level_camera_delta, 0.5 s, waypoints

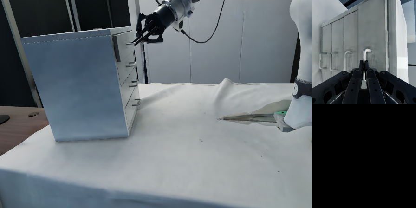R -78 59 757, -77 54 -34, -58 -81 3, 7. Camera 350, -3 38 93, 100 9 0

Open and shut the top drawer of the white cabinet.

R486502500500500501493
